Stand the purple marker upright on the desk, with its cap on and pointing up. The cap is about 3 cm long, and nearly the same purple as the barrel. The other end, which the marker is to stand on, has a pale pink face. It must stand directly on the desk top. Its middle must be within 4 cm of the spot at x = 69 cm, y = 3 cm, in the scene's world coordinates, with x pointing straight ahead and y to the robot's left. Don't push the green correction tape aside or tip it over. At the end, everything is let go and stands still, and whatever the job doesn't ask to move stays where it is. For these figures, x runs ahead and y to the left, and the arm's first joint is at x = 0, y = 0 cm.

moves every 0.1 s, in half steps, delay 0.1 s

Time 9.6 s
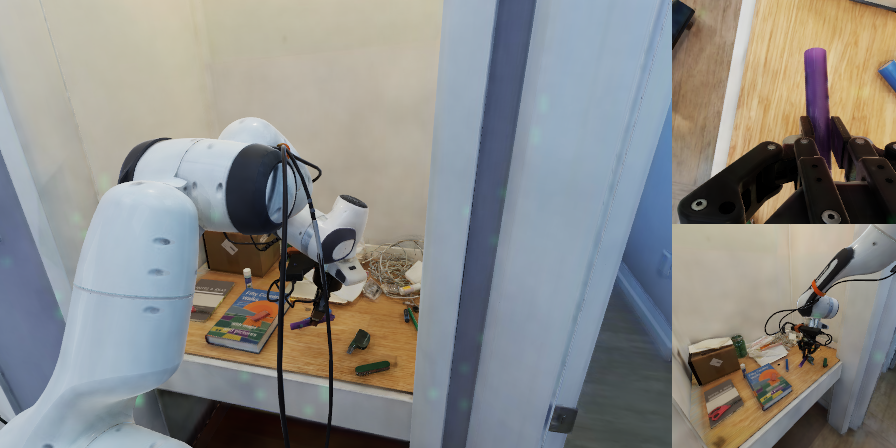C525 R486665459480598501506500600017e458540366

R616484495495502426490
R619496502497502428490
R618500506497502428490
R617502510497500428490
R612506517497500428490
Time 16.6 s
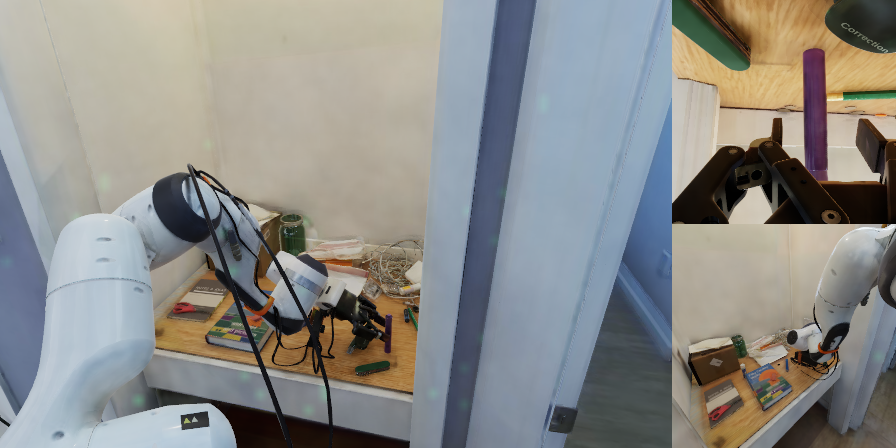C525 R530677459582557492508502600066e429564386

R436454505500500500522
R413434502500502500512
R401420496
R414428488
R433442482497506500500
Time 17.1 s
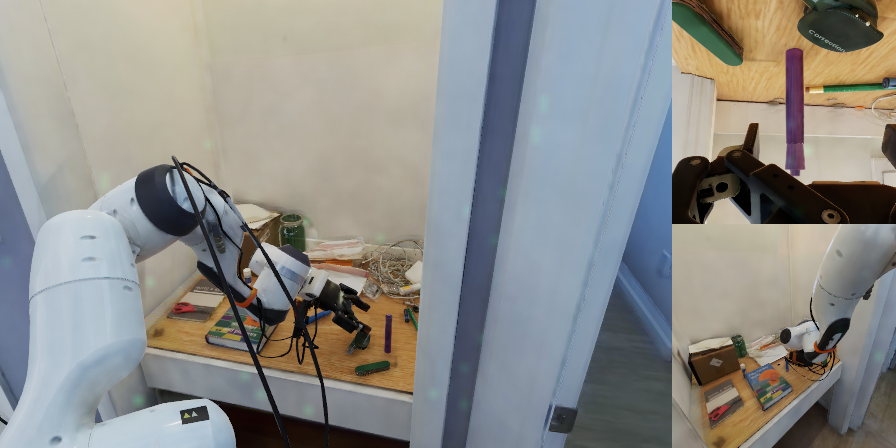C525 R518670463583556495506501600088e425560383

R464464478497506500500
R487480478497506500500
R500490477497506500500
R503492480497506500500
R502490484497506500500
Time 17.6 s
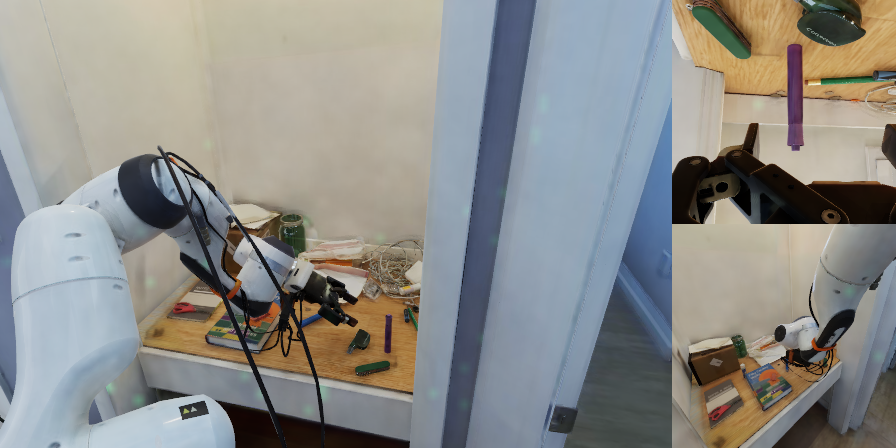C525 R512665462583556494506501600088e422555380

R498490489
R496490495
R495494496
R497498498
hold
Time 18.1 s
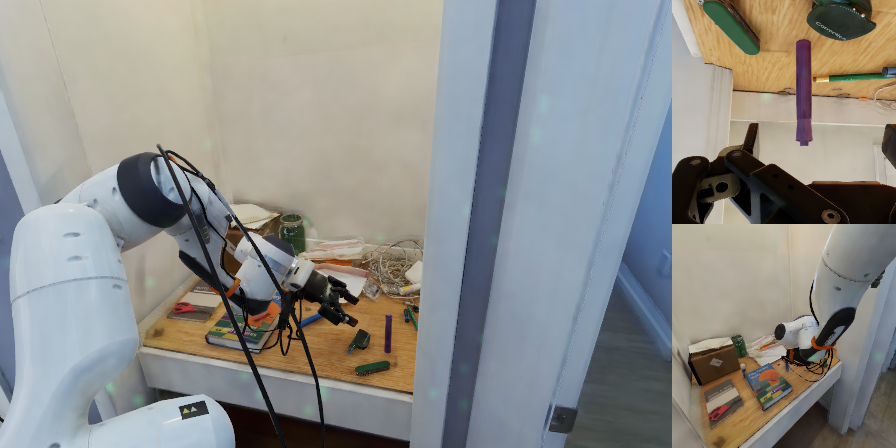C525 R512664461582556492509502600088e422554379

hold
hold
hold
hold
hold
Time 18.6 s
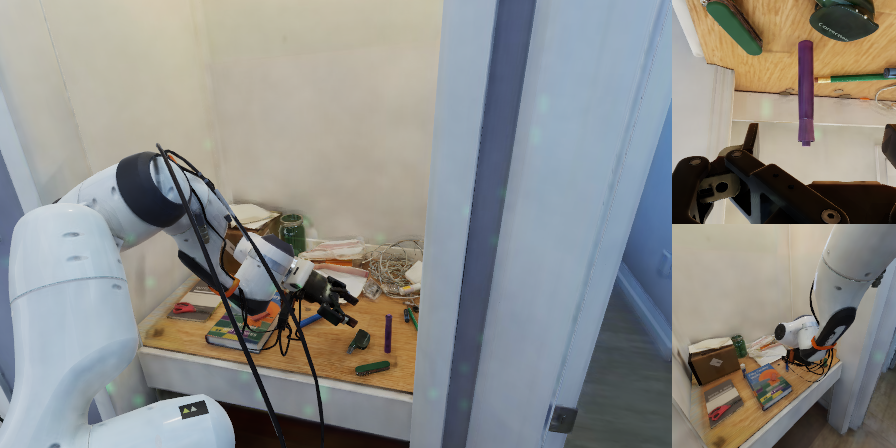C525 R512664460582556491509502600088e422554379

hold
hold
hold
hold
hold
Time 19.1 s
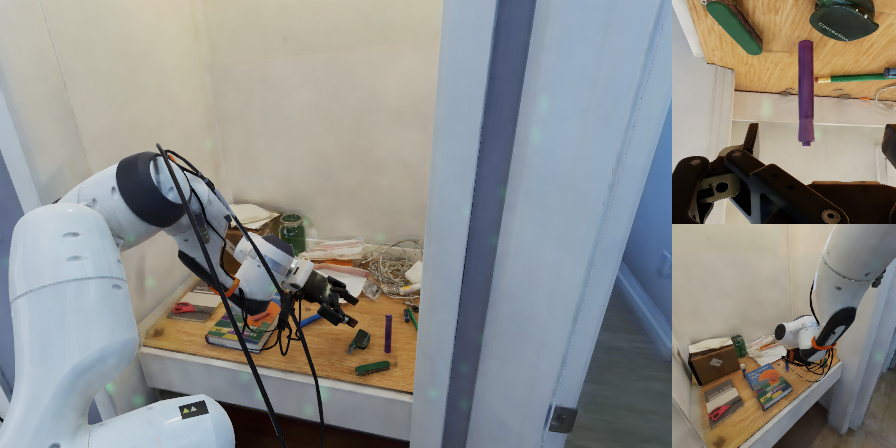C525 R512664460582556491509502600088e422554379

hold
hold
hold
hold
hold
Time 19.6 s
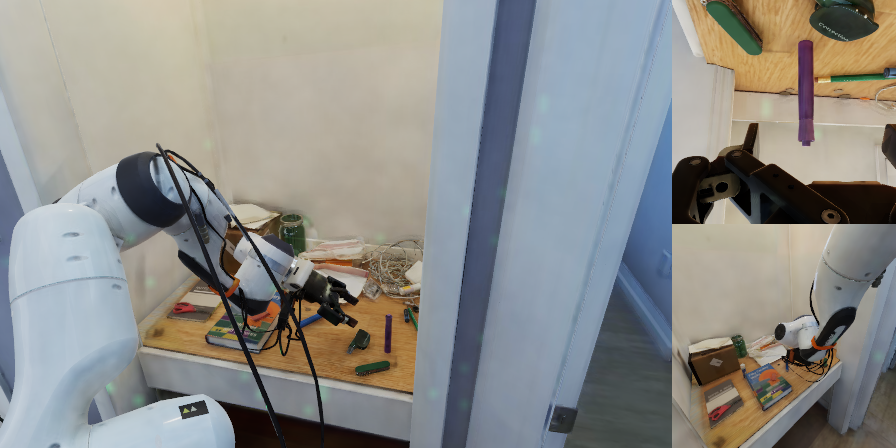C525 R512664460582556491509502600088e422554379

done
